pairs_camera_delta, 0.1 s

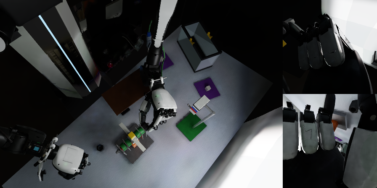R -269 284 714, 1 22 97, -96 -26 7, 46, tips 39 103 69, 40 32 75, 23 74 8, 39 72 -5, 53 72 -17. L 17 120 686, -70 69 -19, 61 44 -66, 27, tips 31 -98 71, 31 -45 74, 19 -74 9, 32 -73 -5, 47 -73 -20. Camera 857, 0 -36 -93

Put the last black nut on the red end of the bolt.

R: position x=+28 y=-1 z=+15 rotation rx=-0.5 ry=-2.8 rz=-8.6 grip=+4 thumb thumb_x=+0 thumb_y=+0 thumb_z=+0 index index_x=+0 index_y=+1 index_z=+0 | L: grip=-14 index index_x=+0 index_y=+0 index_z=+0
